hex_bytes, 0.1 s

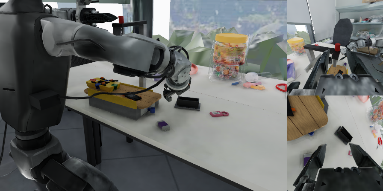R 105 275 678, 12 71 69, 83 -46 33, 58. L -103 57 776, 95 -1 -30, -30 -2 -95, 41. Camera 359, 0 38 92, 100 0 0

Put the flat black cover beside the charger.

8987AD8208D583C81C44E80080080080080080081A
